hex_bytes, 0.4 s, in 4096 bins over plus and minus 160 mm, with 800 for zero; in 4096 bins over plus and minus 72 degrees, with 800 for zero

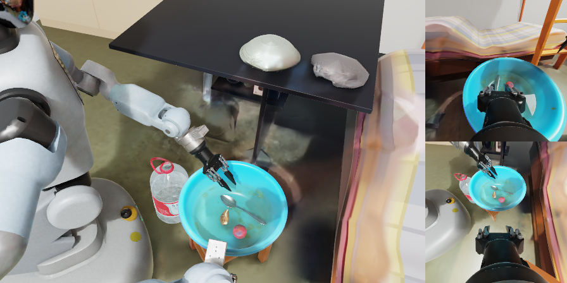R 20 875 338, 9 90 43, 98 1 -21, 60. L 75 927 670, 65 64 -42, -55 2 -83, 32. Camera 1339, 1 72 69, 100 -1 0

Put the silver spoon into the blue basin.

8008008008008008006BA9268B45018A38A9787B0A
